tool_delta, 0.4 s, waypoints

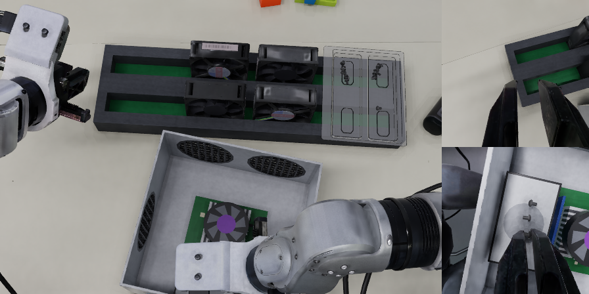R 2 659 76, -42 91 0, -1 -1 100, 6. L -172 568 303, 26 69 68, 94 -1 -34, 17. Camera 721, 0 94 34, 100 0 0

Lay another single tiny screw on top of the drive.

R497499505501499501494 L500500500500500500501
